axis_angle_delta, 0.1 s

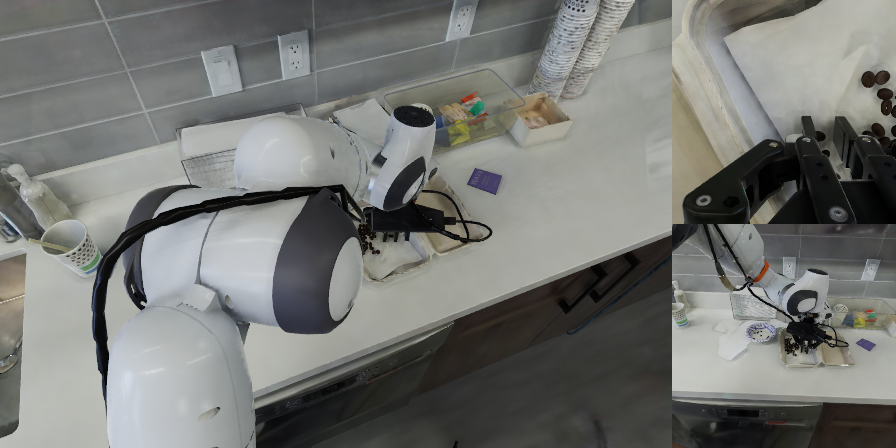R 573 -305 194, 0 1 -100, 10 99 1, 21. Camera 23 -131 998, 59 -5 -80, -9 -100 0

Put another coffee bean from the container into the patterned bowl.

position: 0.0 0.0 0.0; gripper: 1.9
